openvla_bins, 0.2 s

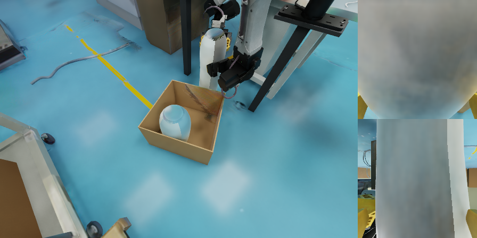R 191 -263 694, -32 -49 81, -92 38 -14, 94. L 175 -351 737, -20 97 -12, -97 -18 13, 94. Camera 870, -7 -50 -87

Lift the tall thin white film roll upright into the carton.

124 127 122 132 122 127 255 124 125 125 125 128 134 253
